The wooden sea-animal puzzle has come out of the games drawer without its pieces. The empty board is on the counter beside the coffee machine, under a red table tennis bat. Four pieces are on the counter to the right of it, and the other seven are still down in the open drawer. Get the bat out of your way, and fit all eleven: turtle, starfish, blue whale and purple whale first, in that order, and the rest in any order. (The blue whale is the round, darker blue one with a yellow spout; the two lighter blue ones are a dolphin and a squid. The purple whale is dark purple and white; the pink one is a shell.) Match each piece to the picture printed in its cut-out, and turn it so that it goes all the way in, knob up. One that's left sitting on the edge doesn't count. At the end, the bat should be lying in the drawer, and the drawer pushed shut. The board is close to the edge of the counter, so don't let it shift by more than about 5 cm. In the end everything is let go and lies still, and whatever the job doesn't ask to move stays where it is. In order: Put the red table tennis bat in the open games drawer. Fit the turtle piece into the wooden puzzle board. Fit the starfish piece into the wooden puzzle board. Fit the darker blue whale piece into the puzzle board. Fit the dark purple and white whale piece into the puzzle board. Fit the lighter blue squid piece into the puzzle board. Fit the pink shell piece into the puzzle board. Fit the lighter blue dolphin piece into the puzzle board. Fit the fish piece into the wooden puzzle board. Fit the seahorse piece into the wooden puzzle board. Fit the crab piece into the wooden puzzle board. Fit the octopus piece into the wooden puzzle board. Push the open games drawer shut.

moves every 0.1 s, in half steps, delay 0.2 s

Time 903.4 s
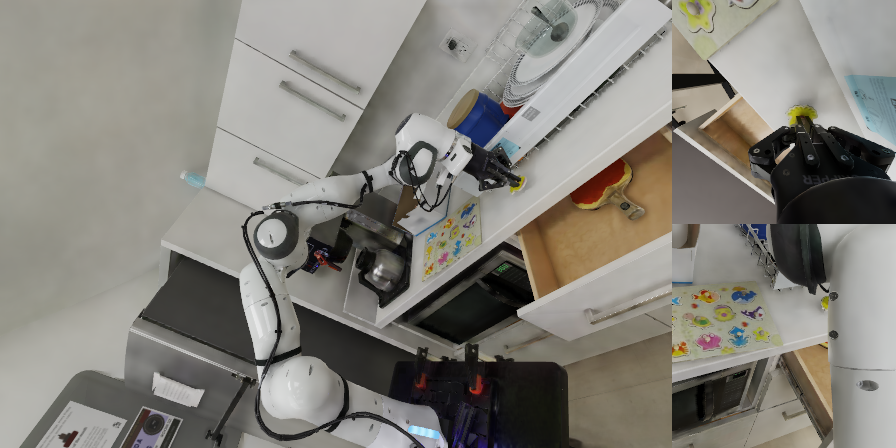C509 R514632467503600497586499550011e413508439

R408464510494442504490
R410464511494444504490
R415464508494444504490
R421464506495442502490
R416466507493442502490
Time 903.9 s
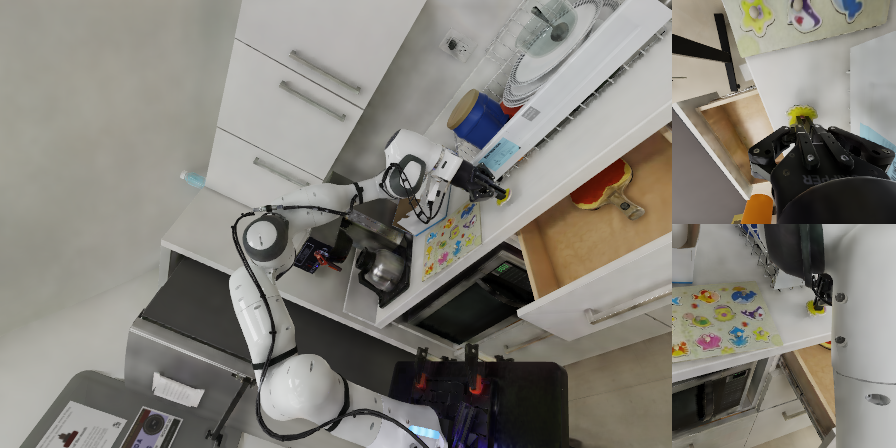C509 R503631472503600495564502577011e408502439

R410466511493442502490
R407466514492442503490
R406468517494442504490
R410468517494442504490
R414468517494442504490
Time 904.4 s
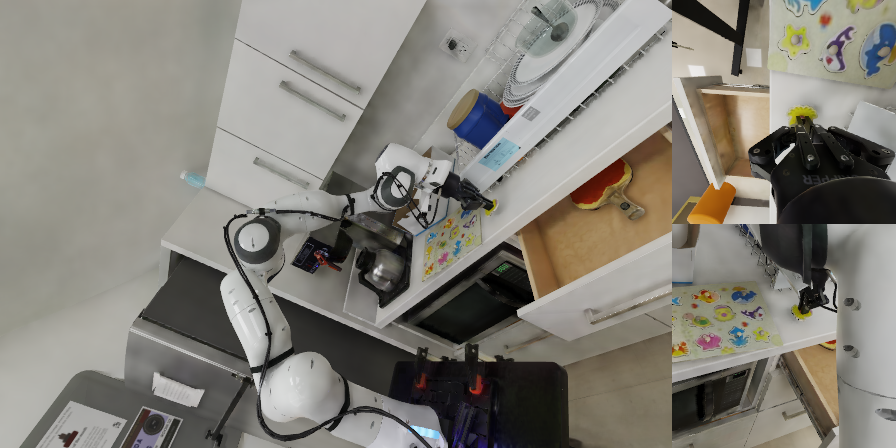C509 R492631477504600493534506594011e403497439

R419468516492442503490
R421468517493442502490
R424468520493442502490
R426468521492442503490
R429468522492442503490
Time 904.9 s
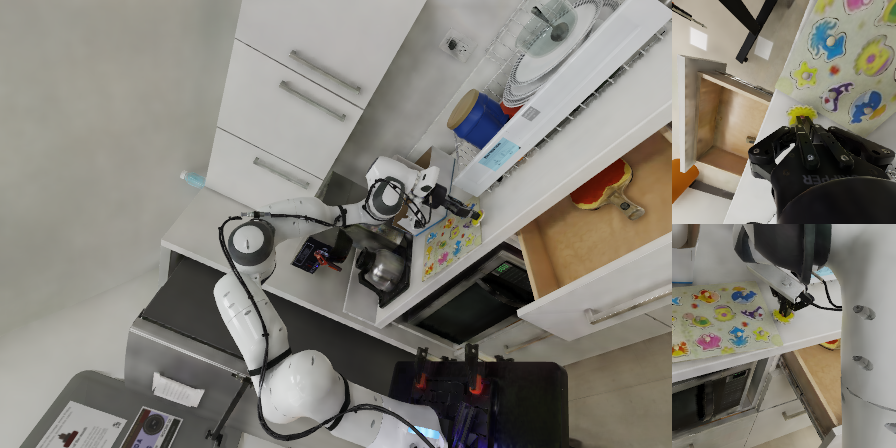C509 R481631483505599491500509600011e399494438

R435468524492442503490
R438470528492442503490
R441470531492442505490
R446470535492440505490
R451468539490440505490
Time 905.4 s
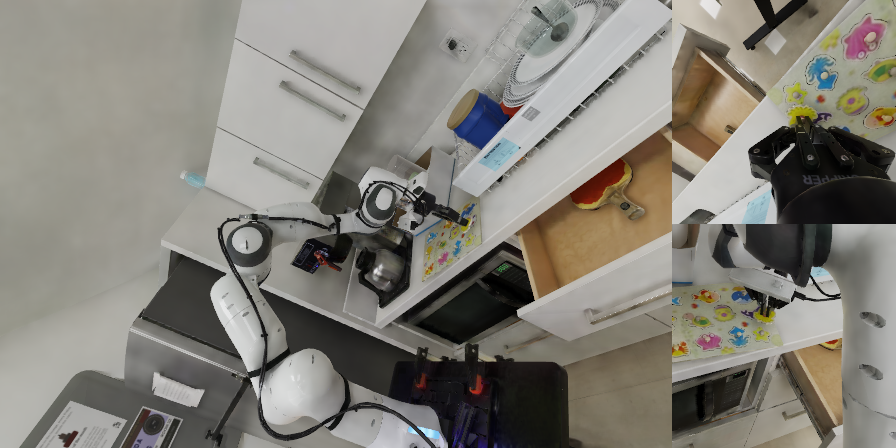C509 R471631492506599490466511593011e397493439

R459468540490442505490
R465468540488442504490
R469472542488442504490
R473476543486442503490
R477486543486444503490
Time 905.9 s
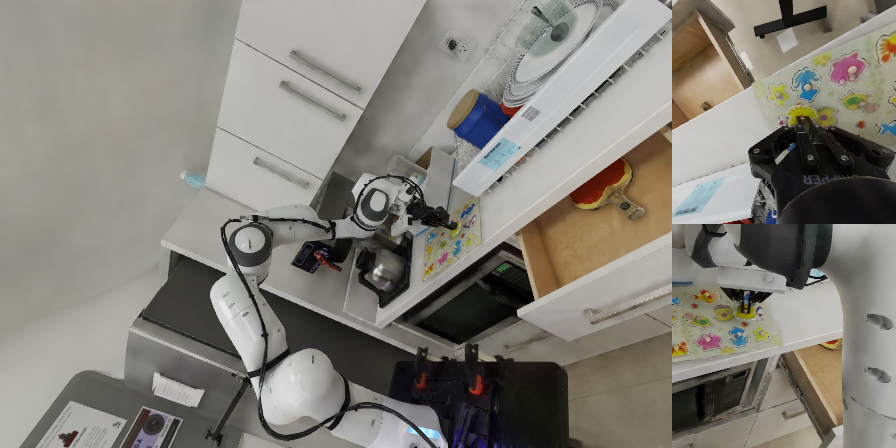C509 R464630501506599490435512575011e395494440

R481492538486448503490
R487496527487458501490
R494500515489468500490
R500502506489476500490
R503502499490480498490
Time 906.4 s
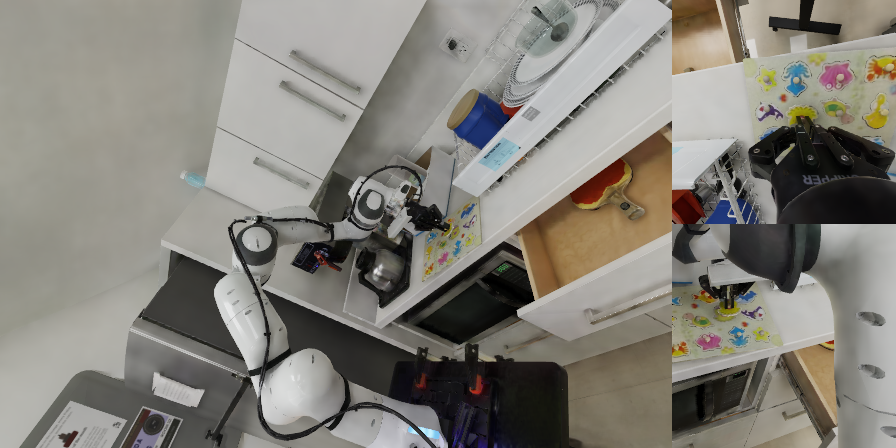C509 R460631510507599488417512554011e395496443

R503502497492484499490
R501500496492484499490
R501498498492486499490
R503496499493486497490
R503490497494490498490
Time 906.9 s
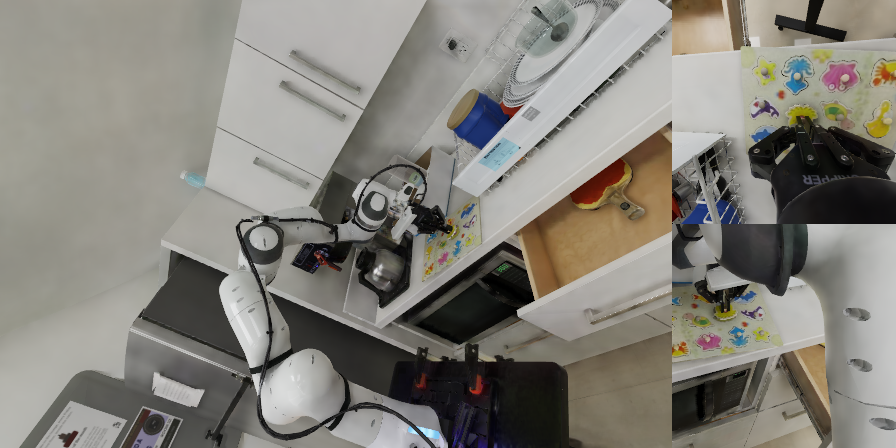C509 R459635511506599487412512547011e396499445

R504486495494492498490
R504482495494494498490
R504480495494494498490
R502480494494494498490
R503480493494494498490
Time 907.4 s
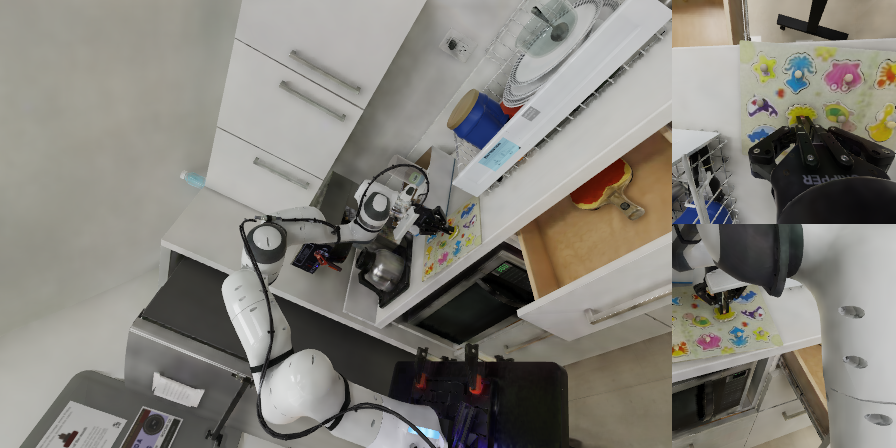C509 R459637511506599487411512544011e397501446

R501480492494496498490
R498482493
R496486494
R496488494
R495492496
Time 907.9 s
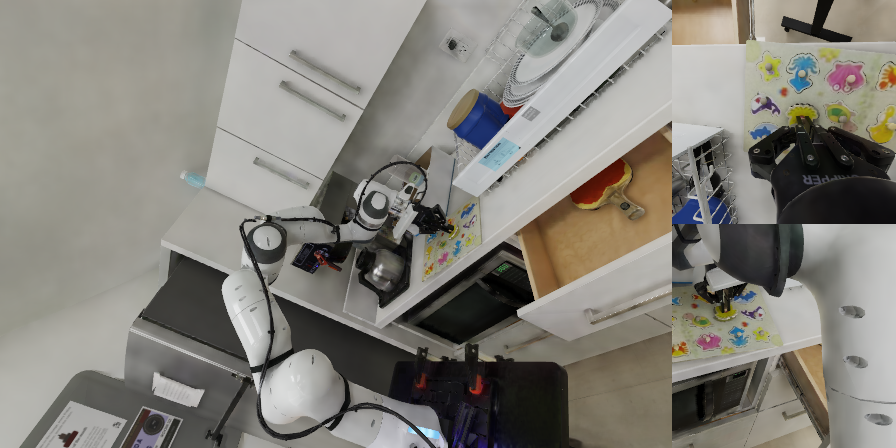C509 R460635511508598484410514541011e397500445

R495496496
R495500496
R495502496
R495502496
R497502497
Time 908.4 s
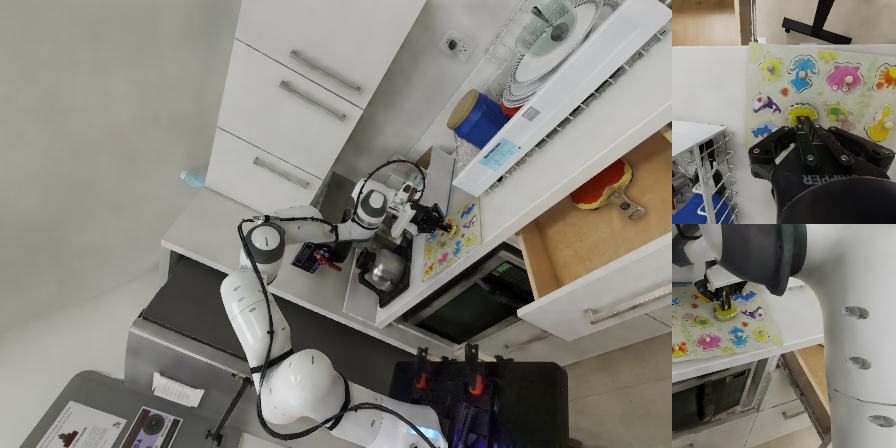C509 R460634511508598484410514541011e396500445

hold
hold
hold
hold
hold
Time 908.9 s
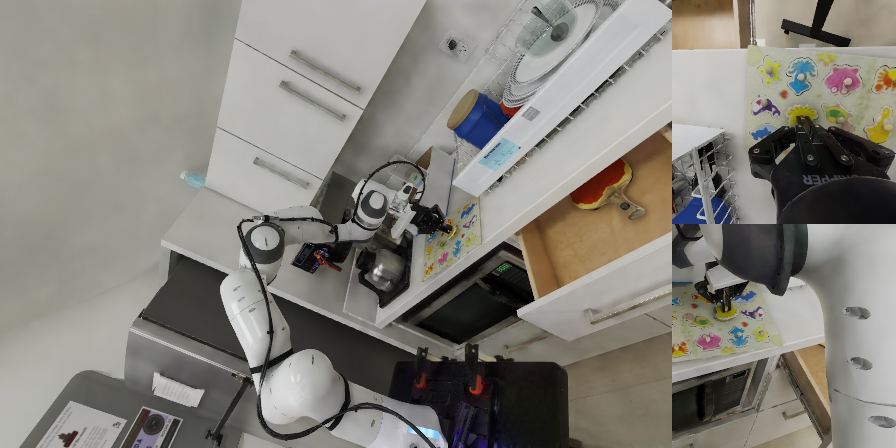C509 R460634510508598484410514542011e396499445

hold
R501506503503502499490
R502510505503506497490
R500514504
R501514503
R501516503
R503516503
R502514505
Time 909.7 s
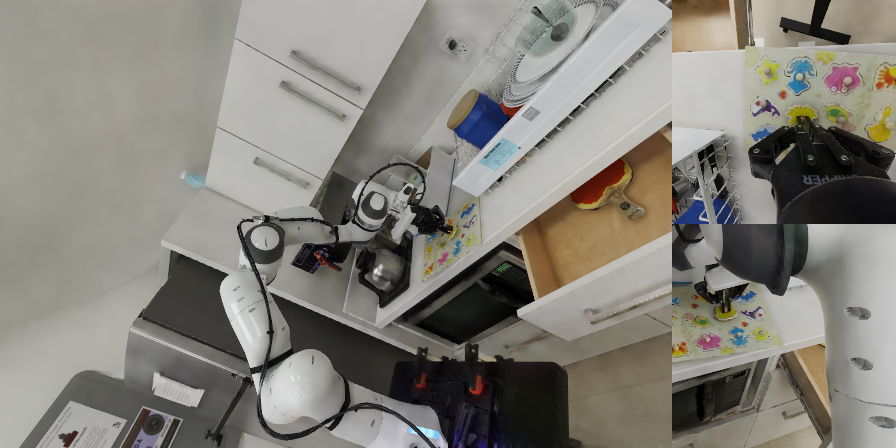C509 R459635510508598485412514544011e396499445

R504514506
R504514506
R504514506
R504514506
R504512506
R504510506
R504506506
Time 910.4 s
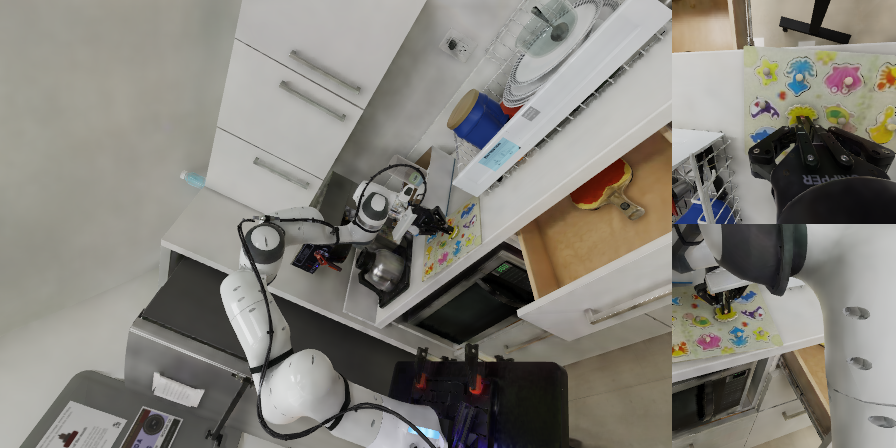C509 R459636510508598485412514544011e396500445

R504502506
R504502506
R504502506
R503502503
hold
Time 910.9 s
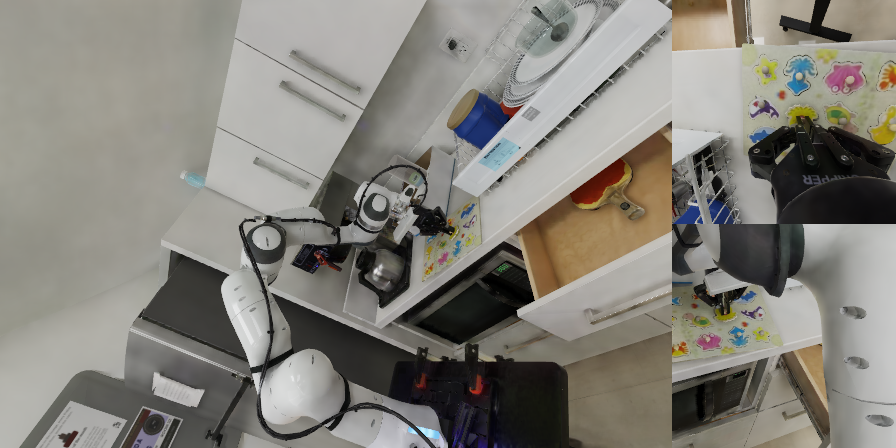C509 R459637510509598485412515544011e396500445

hold
hold
R497500501
R497500503
R496500505
R493500506
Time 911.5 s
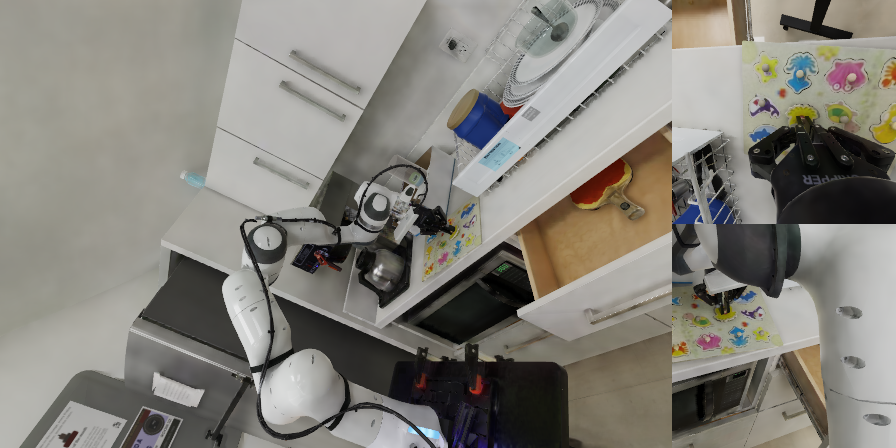C509 R460637511509598485412515545011e396501446

R493500506
R492500505
R492500503
R492500503
R492500503
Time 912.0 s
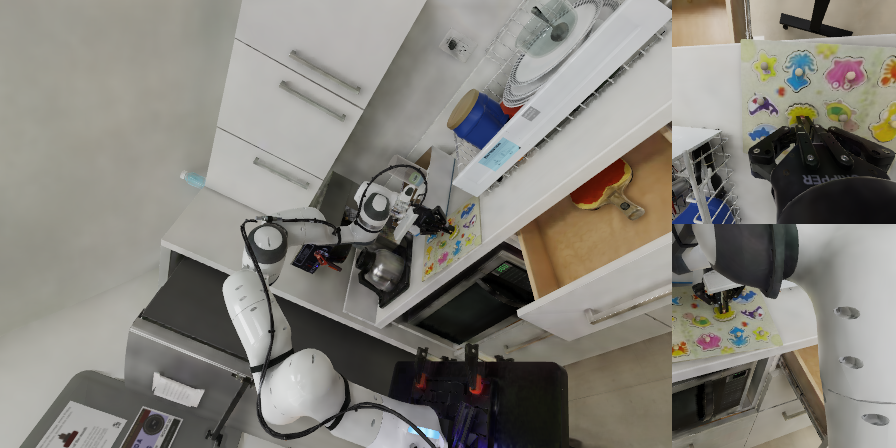C509 R460637512509598485412515545011e396501446

R492500503
R493500502
R495500502
R496500500
hold
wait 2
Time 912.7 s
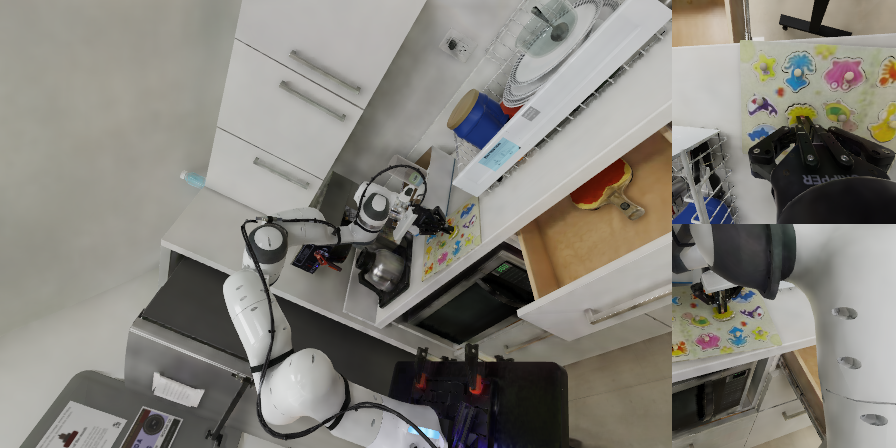C509 R459637512509598485412515545011e396502447

R500500500500500500515
R500500500500500500515
R499490502500500500515
R502480501500500500506
R504464500
R505450498
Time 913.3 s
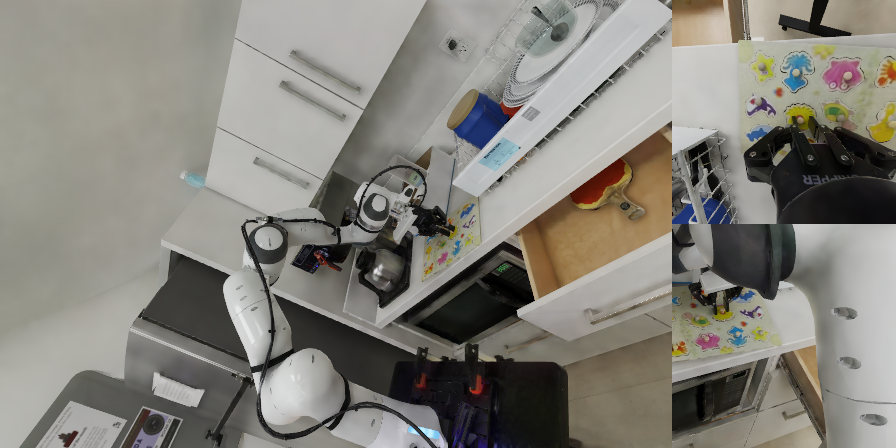C509 R458637513508598485412514545026e396501447

R504454495
R503460493
R502470490
R502478488
R502484488
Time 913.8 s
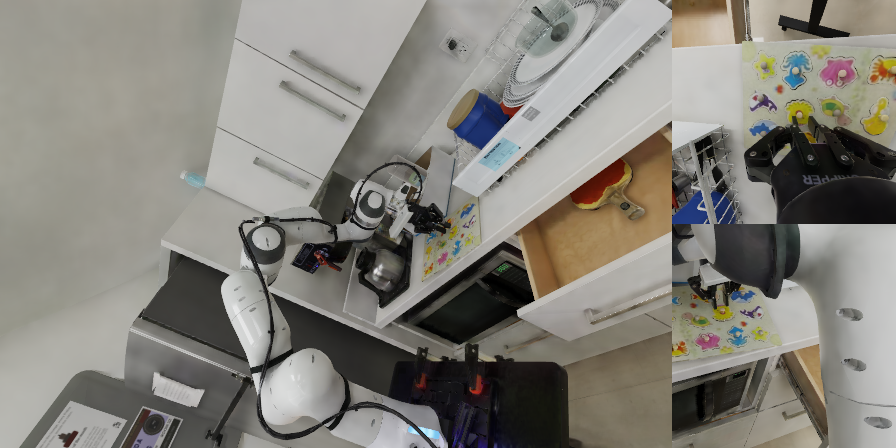C509 R459633514508599485412514545025e395500446

R501490487
R500494489
R499498491
R500500496
hold
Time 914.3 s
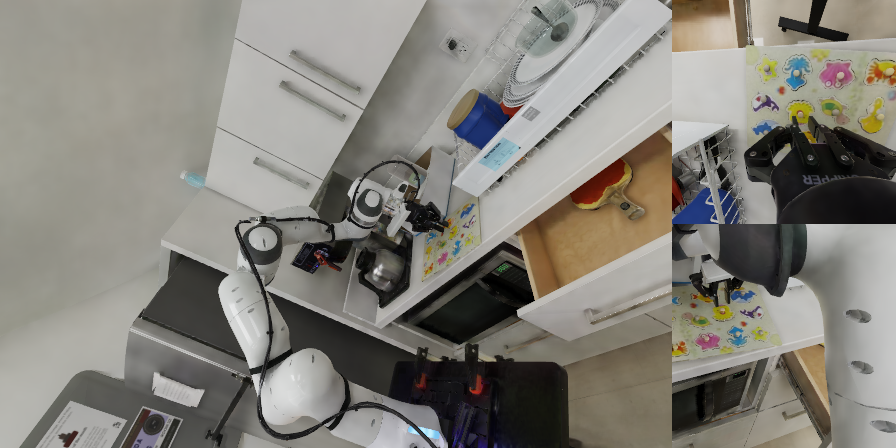C509 R459631513508599485412514546025e395498445

hold
R504502501
R504500501
R506500502
R504500501
R503502503
R503502503
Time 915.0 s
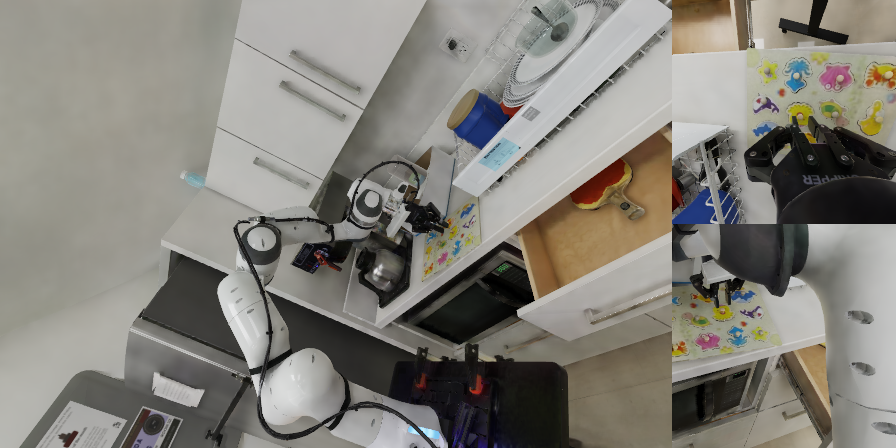C509 R459630512508598484412514545025e395498444

hold
hold
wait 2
R501510498512504507506
R500518496525508514506
R498526495526510516505
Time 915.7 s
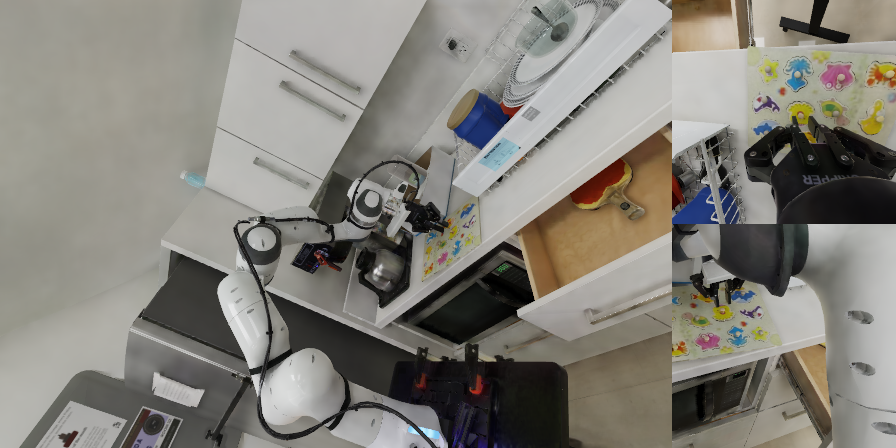C509 R459631513509599486412515545027e396498444

R497524492523510517500
R493518497518508513500
R488514504515506512500
R485512507511504511500
R486514510508504507500
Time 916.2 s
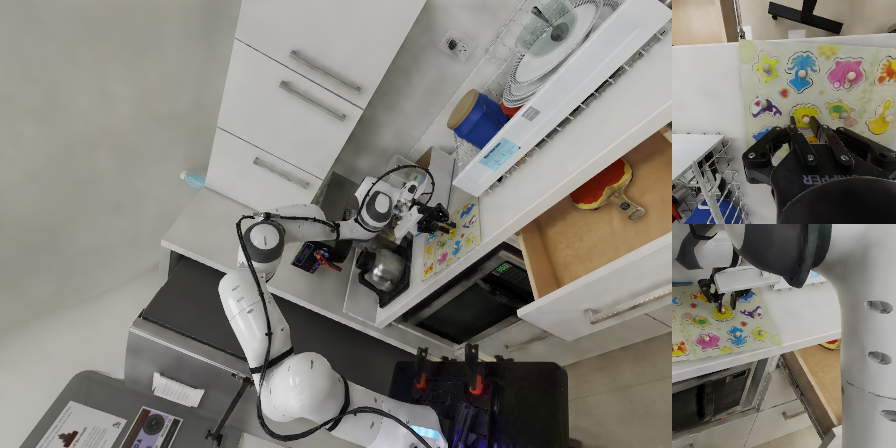C509 R461636511503600496413505549032e399498442

R488514508506504507500
R490510509506504507500
R493508508506504507500
R495508509504504506500
R496506509504504506500
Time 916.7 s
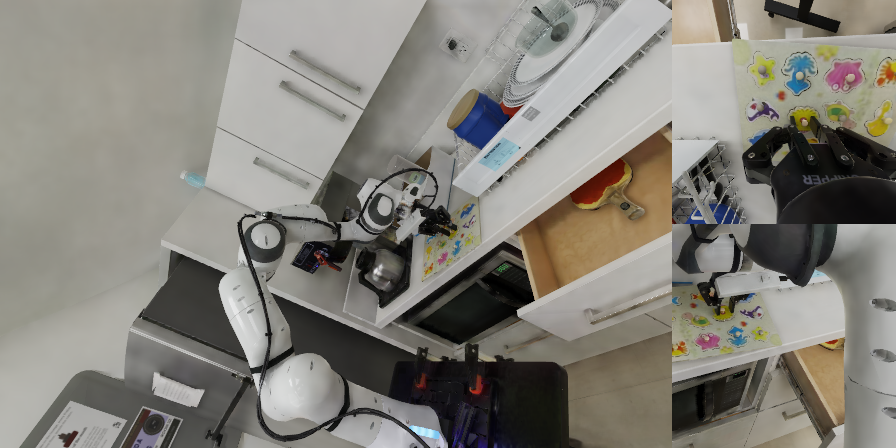C509 R459637511502600498413503549032e400498441

R496506509504504506500
R497506507504504506500
R500506506
R502504505
R502504505
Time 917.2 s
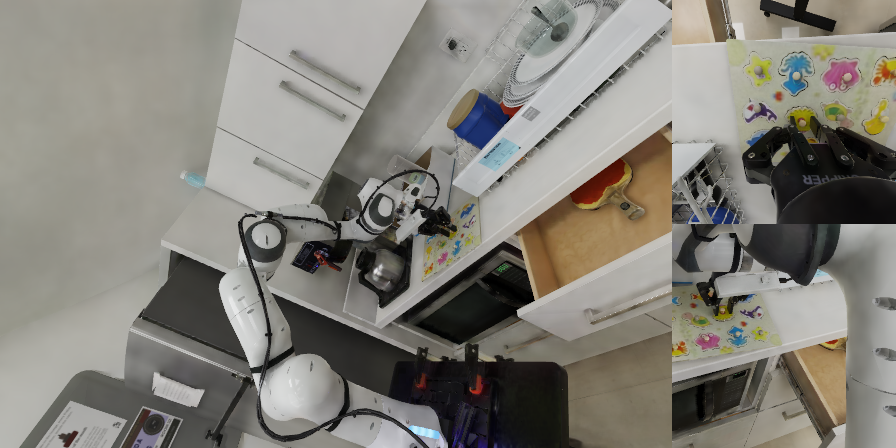C509 R459637511500600500414500550032e401498441

R502504505
R502504505
R500504504
R501504503
R500504500
R500504500
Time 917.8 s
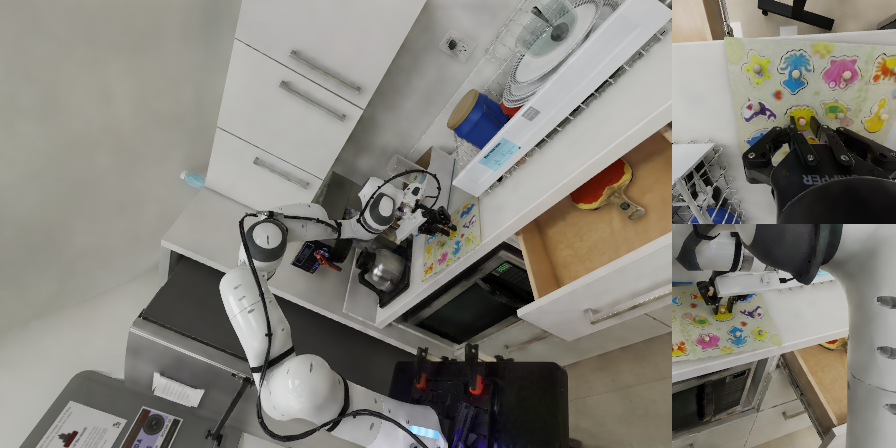C509 R459637512500600500414500550032e401499441

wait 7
R500502500500500500468
R501502498500500500468
R498504499500500500471
R494504498498498499481
R496504494498498499489
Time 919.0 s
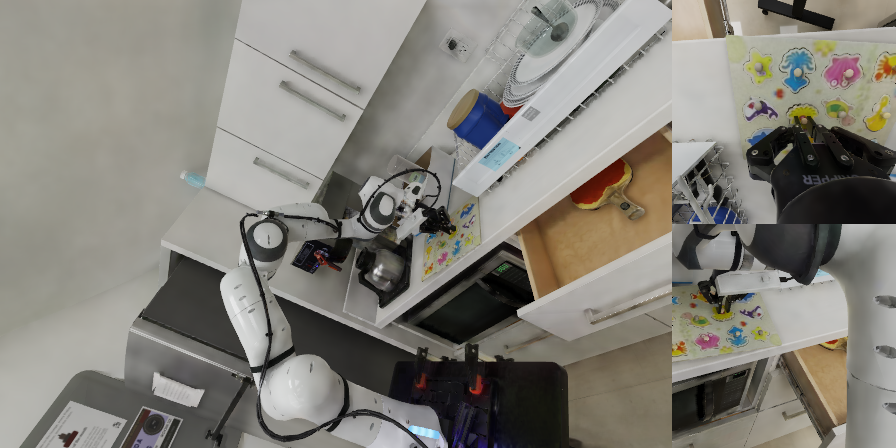C509 R459637513500600500414499551011e402499441

R496504494498498499489
R496504494498498499489
R496504494
R496504494
R496504494
R496504494
R496504494
R496504494
R496504494
R496504494
R496496494
R496490494
R496482494
R496474494
R496466494
R496460494
R493460495509500510490
R491462495522502521490
R492468493529504526490
R495474490532504527490
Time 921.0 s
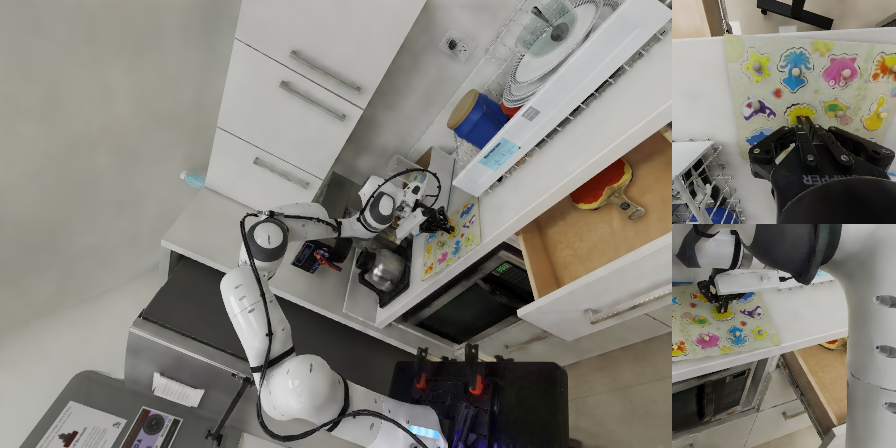C509 R459637513496600503414495550011e403499440

R494478487521502519490
R492480486512500509490
R490482486
R487482489
R487482489
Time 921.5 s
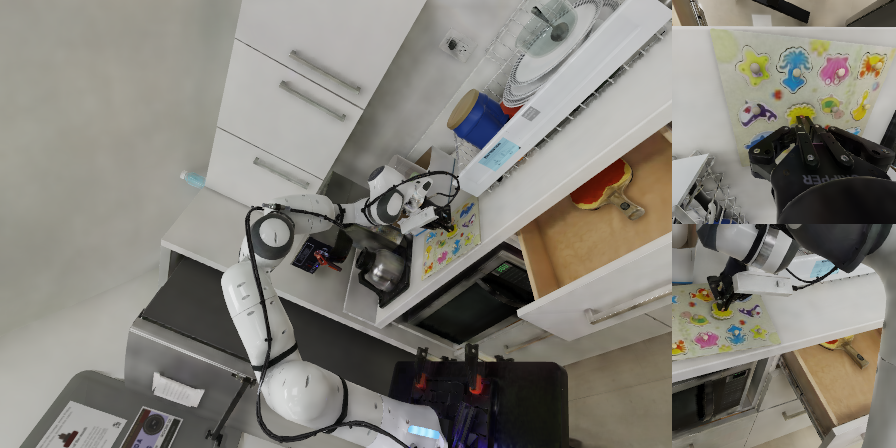C509 R460636513484597516417478551011e410499434

R487482489
R487482489
R491482490
R499482491
R502486494
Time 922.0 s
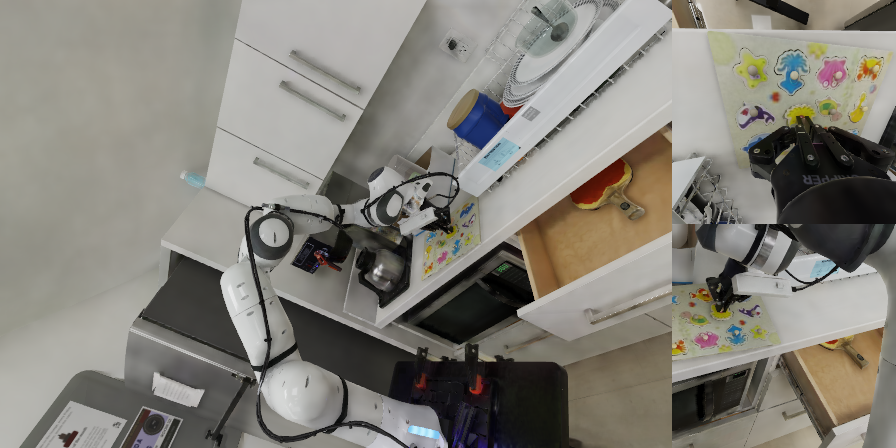C509 R458636513483597516416477550011e410498434

R503492497
R503498499
R504504500
R504506501
R503504503
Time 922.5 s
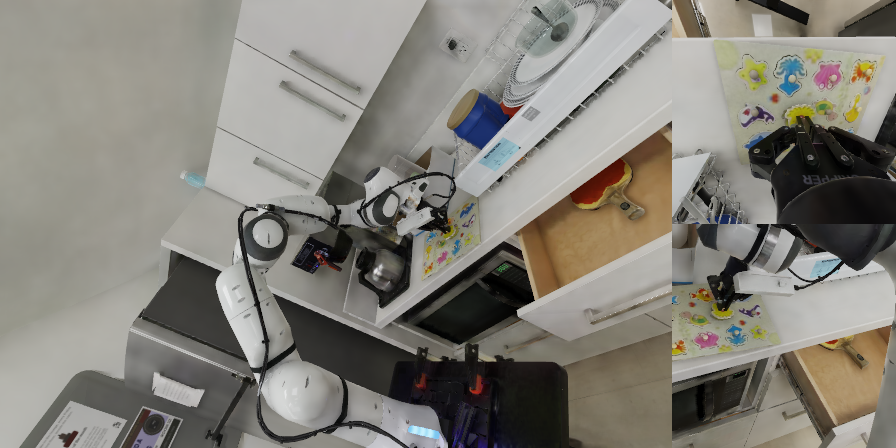C509 R458633512484597517416478550011e409496433

R503504503
R503504503
R503504503
R503504503
R503504503
R503504503
R503504508
R505504510500504500490
R505504515
R506504517499506502490
R504504517499506502490
R503504514
R500506511
R500510511
R500512511
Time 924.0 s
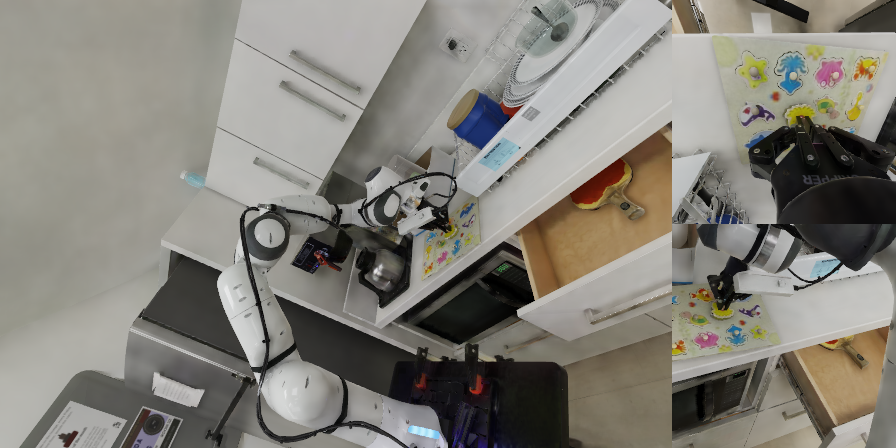C509 R459634513484597517417477551011e409497433

R500512511
R500512511
R500510511
R500508511
R500506511
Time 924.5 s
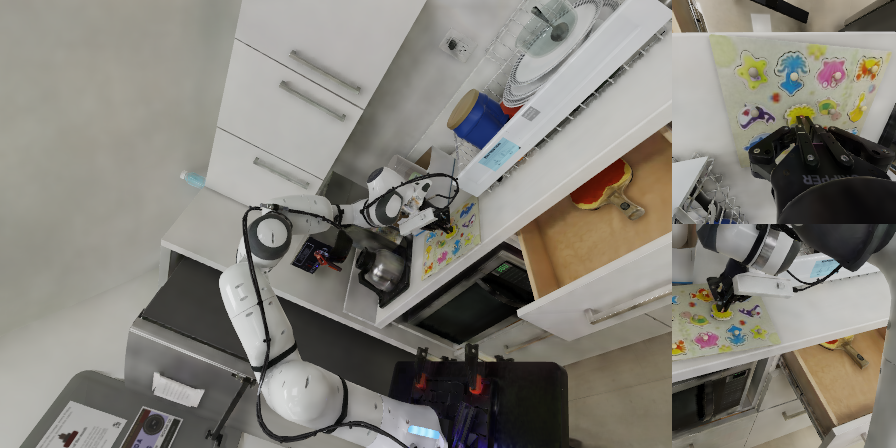C509 R459636512484597517417477551011e410498434

R500506511
R500506511
R500506511
R500506511
R500506511
R501506509
R499504508
R500504504
hold
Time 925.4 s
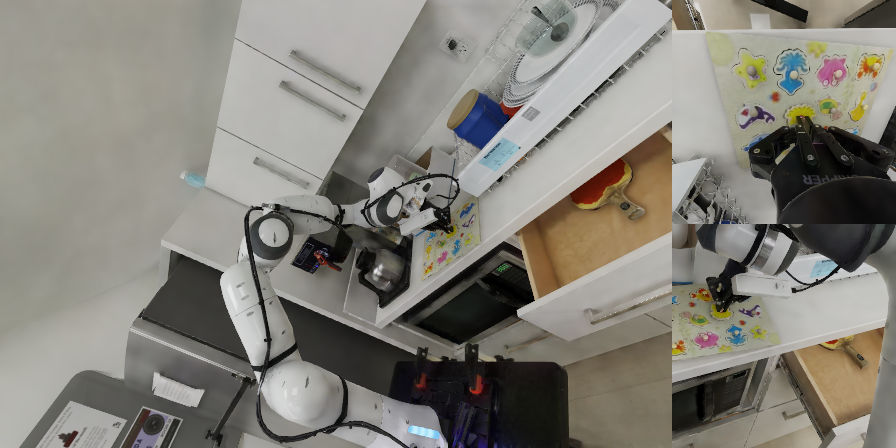C509 R459637513484597517418477552011e410498434

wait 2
R501500496
R502500494
R505498493
R505498491
R508498490
R508498490
R508498490
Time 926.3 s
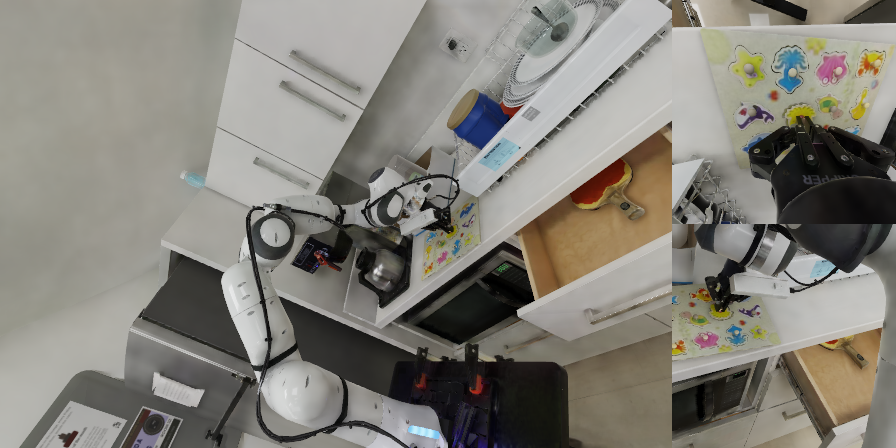C509 R459637514484597517418477553011e410499435

R506498490
R505498491
R505498491
R505498491
R505498491
R505498491
R503498493
R502498494
R500498496
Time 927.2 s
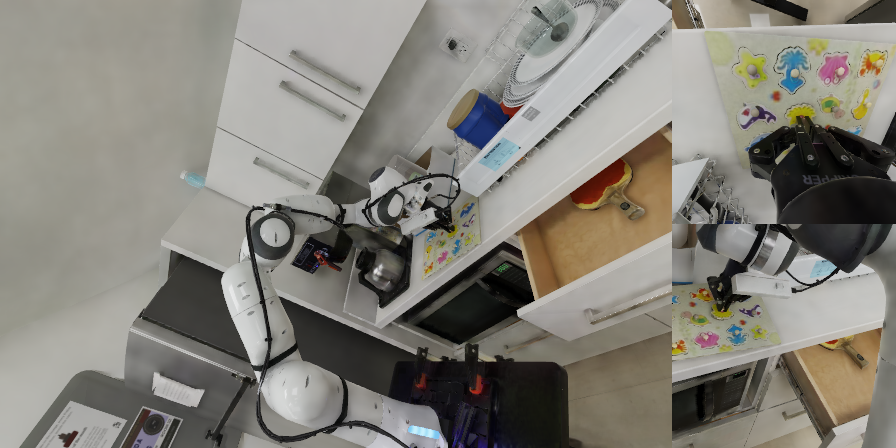C509 R460637513484597517418478553011e410499434

R500498496
R498498495
R497498497
R497498497
R496498499
R496498499
R496498499
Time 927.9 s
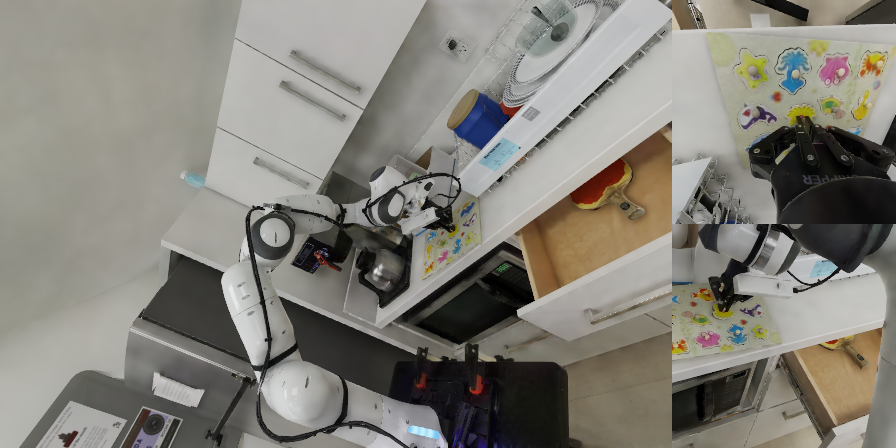C509 R460637513484597517418478553011e410499434

R496498499
R496498499
R498500499500500500515
R500500500500500500515
R499492502500500500515
R501482503501500498507
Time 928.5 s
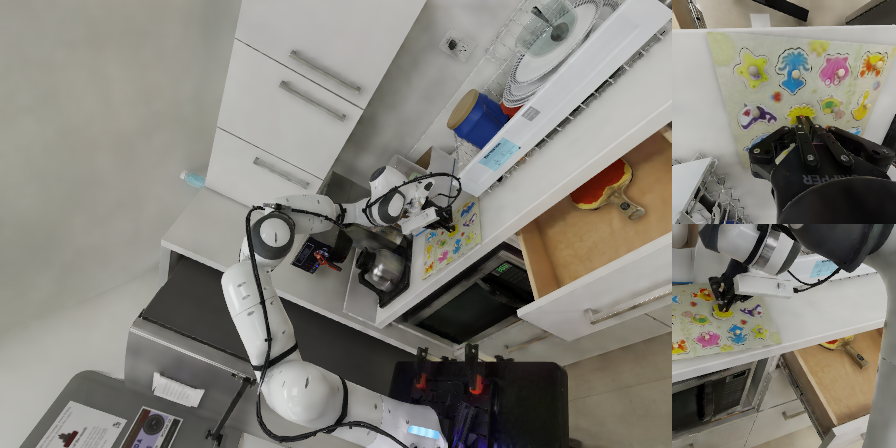C509 R460637513484597517418477553019e410499434

R500466504
R500450506
R499456504
R497466501
R496480499
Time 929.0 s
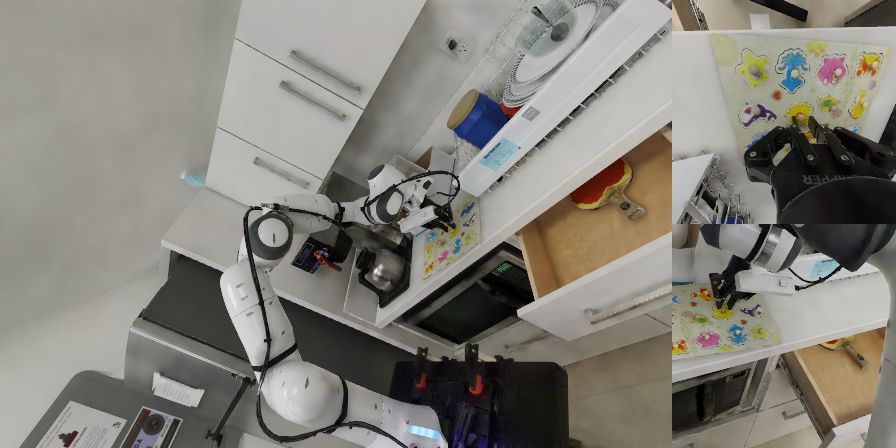C509 R461633513484597517418477552026e410498433

R495490496
R495494496
R497494497
R499494497
R500496500
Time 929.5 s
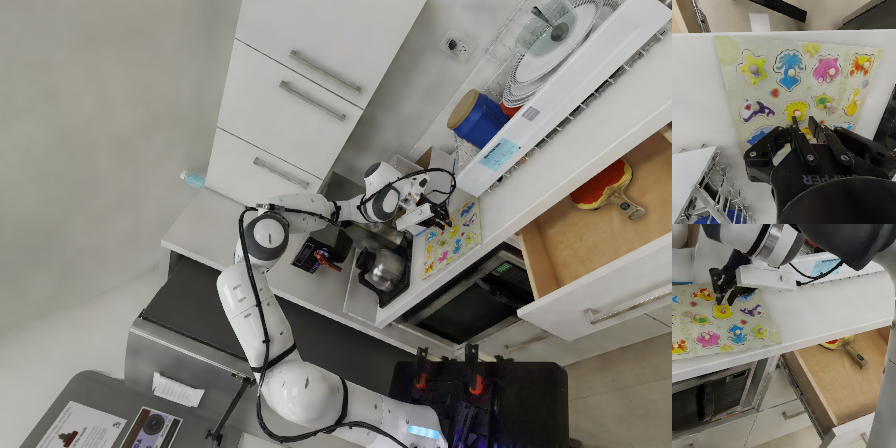C509 R460631513483597518418477552026e409496432

hold
hold
R501502503
R503502503
R504502501
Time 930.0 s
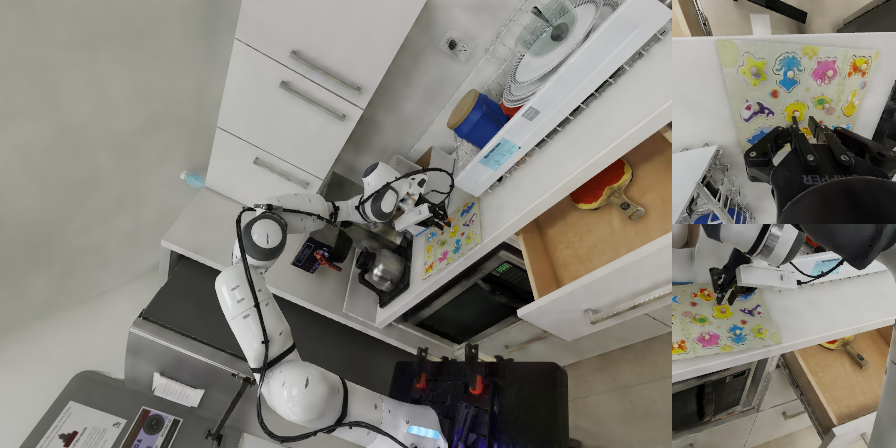C509 R460630513484597517418477552026e409495432

R504502501
R504502501
hold
hold
hold
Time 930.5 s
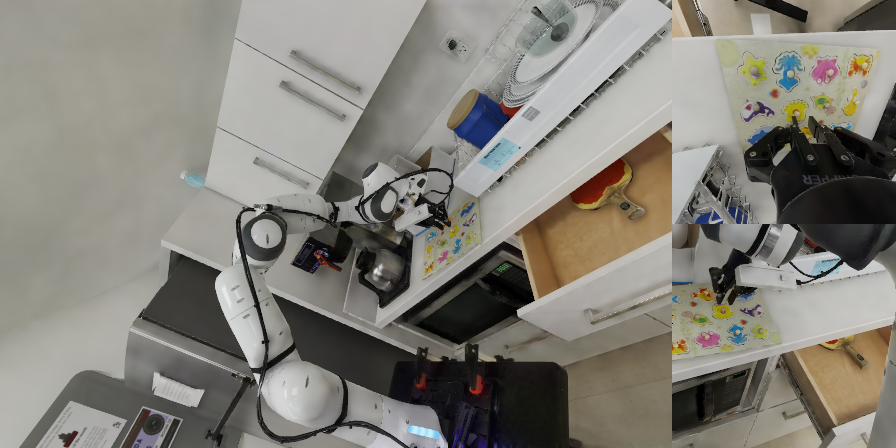C509 R460630513485597517418478553026e408495432

R502480484500500500474
R503456465501500498474
R505458436501500498476
R503466413501498496487
R503480398502496494500
R502494389504494495500
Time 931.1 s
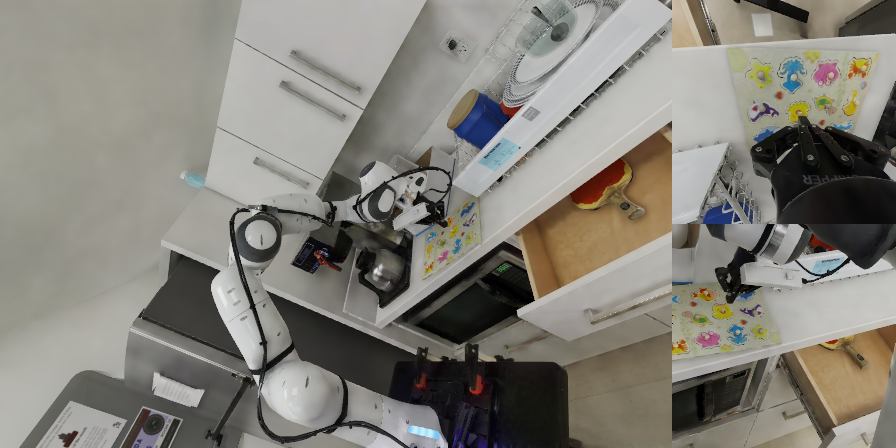C509 R462627507486598517418479554000e407491429

R500498389504494495500
R496498392506494496500
R495494419507494498500
R493494422508494497500
R495494423508494497500
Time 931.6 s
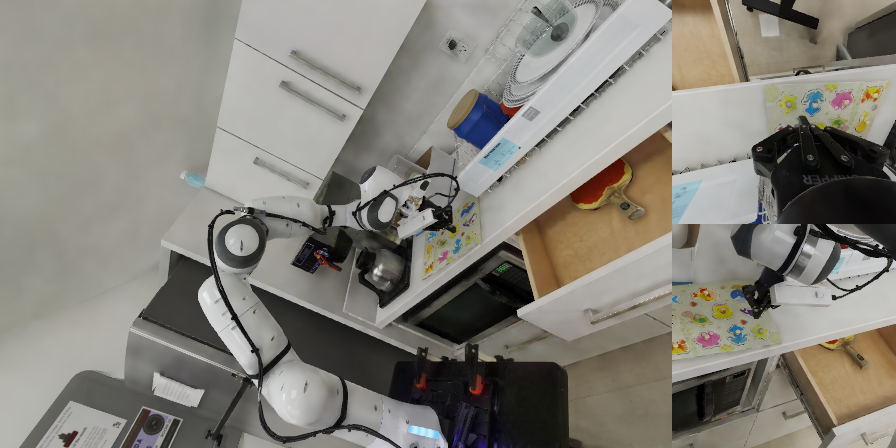C509 R464628488491598516417483553000e406485422

R497494413508494497500
R495494430509496499500
R496494426510496497500
R497494424510496497500
R498494416508494495500
